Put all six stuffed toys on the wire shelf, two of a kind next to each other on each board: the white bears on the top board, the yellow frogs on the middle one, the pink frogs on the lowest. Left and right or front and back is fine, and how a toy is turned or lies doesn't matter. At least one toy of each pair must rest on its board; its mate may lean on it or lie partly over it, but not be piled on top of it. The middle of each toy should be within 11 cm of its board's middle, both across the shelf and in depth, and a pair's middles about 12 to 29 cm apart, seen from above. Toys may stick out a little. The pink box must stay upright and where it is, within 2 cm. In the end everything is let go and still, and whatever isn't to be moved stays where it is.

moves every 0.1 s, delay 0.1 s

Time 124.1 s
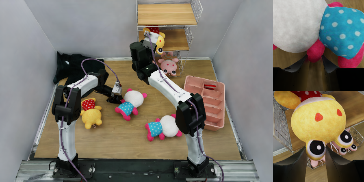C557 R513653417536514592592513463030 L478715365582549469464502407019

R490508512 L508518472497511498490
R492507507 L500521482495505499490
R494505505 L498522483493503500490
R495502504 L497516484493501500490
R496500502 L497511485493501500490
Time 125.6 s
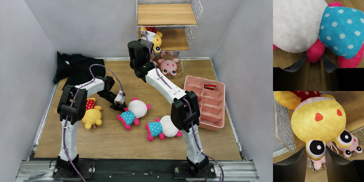C557 R510656421535515593592512463030 L480721358579547461456500410019

hold
hold
hold
R500500500500500500525 L501499500500500499531
R500500500500500500525 L500499501500500499531
R500500500500500500520 L500499501500500499526
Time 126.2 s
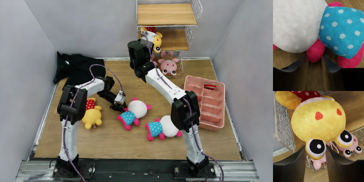C557 R510656420535515593592512463053 L480721358579547461456500410047

hold
hold
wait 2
L499498502
L498496503
L492487505
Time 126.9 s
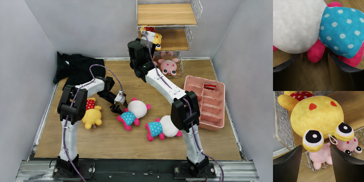C557 R510656420535515593592512463054 L480721358579547460455499411049

L487478508
L481466515502499500500
L477459519502498500500
L466458528504494501500
L456461535505491501500
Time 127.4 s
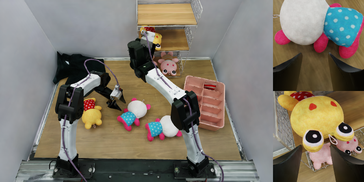C557 R510656420535515593592512463054 L474710365581546464458503409049

R499500497 L448454532508490503500
R498500494 L445444527512490505500
R495498481 L454432511516491508500
R492496469 L462417499521493510500
R484496448499497500500 L472401488526493513500
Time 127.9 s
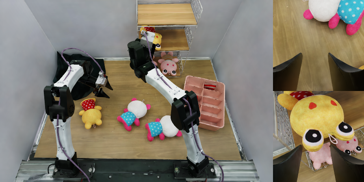C557 R509660417534517592593508464054 L455689376585551485473517405049

R477485431500495501500 L479397480528492514500
R466487422500487502500 L484403474528490516500
R458493422499481502500 L487411472528487516500
R451513427496476501500 L494418469528485517500
R443528434494473500500 L499422468529484516500
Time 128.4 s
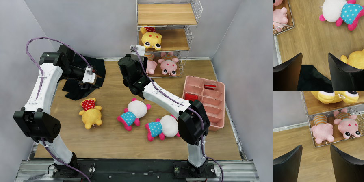C557 R495660392517521596598503482054 L452654365579561510477544413049

R438539437493470499500 L501426465531482515500
R437542436493469499500 L500428466532479514500
R438539435494468500500 L498433468533477511500
R439533434495467501500 L496434473533475509500
R439530434496467502500 L490445485529475505500
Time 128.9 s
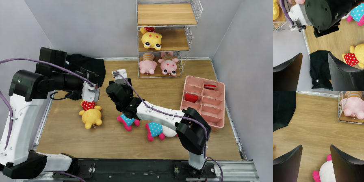C557 R471681368482534592598496521054 L458628343568562539475570433049

R440531433496466502500 L486453495525475502500
R441534433495467502500 L483463508520477499500
R443540433495467501500 L484469512516480498500
R451542441495471500500 L486473513513484496500
R461541448495475499500 L488476512511488495500
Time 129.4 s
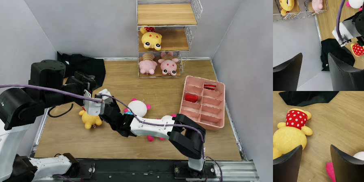C557 R448695343446541573580499560054 L457621339557559557479578441049

R475527465497483500500 L491476511511490494500
R484514477498488501500 L493476510510492494500
R492506487500493502500 L493476509510492494500
R496504491500496502500 L493477508510493494500
R498505492 L494478507509493495500
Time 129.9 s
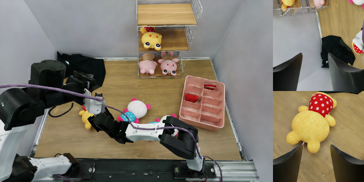C557 R443699337438543566573500569054 L456620340556557560481579442049

R500506493 L496482506508495496500
R500507493 L499488505505497497500
R501507493 L502494505503499498500
R500506493 L502498503
R500503495 L502500501
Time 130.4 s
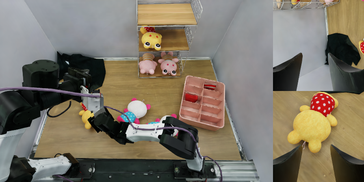C557 R443701336437543565572501570054 L455615341556549567488584448049

R499500498 L501502500
L501503499
L501503499
L500503499
L500503500
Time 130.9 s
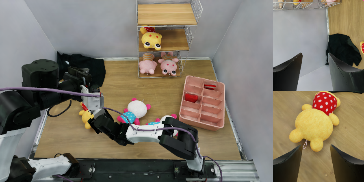C557 R443701335436542564571501570054 L455615341556549567488585448049

L500503500
L500503500
L500503500
L500503500
L500503500
L500503500
L500503499
L501503499
L501502499
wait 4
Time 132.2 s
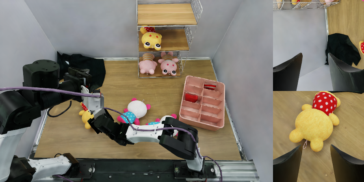C557 R443701335436542564571501570054 L455615341555550567487584447049

R500505500
R500510500
R500526501
R499540501500500499500
R494541506
R488533511
R485515513502500504500
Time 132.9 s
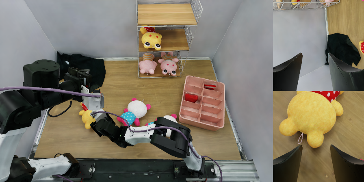C557 R443717334439547563571498570054 L455616341555550566487584447049

R482500513503499506500
R482486513503500507500
R483479513503500508500
R486479511503500507500
R489482509503500506500
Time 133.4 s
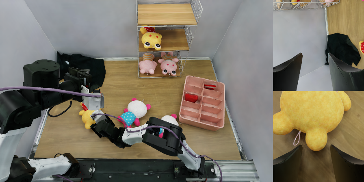C557 R441721336438547563571499571054 L455616341555550566487584447049

R490484508503500505500
R491484508502500505500
R492486507502500504495
R495490505501500503495
R497495502501500501490
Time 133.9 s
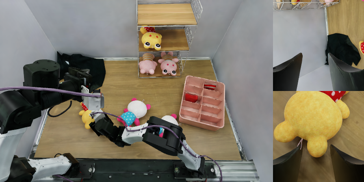C557 R439718338436543564571500571049 L455616341555550566487584447049

R499499500500500500490
R500500499500500500490
R500500499500500500490
R500501499500500500490
R501501499500500500490
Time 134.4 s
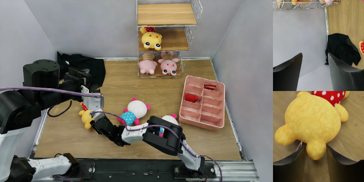C557 R439717338436543564571500571034 L455615341555550567487584447049

R501501499500500500490
R501501499500500500490
R501501499500500500490
R501501499500500500505
hold
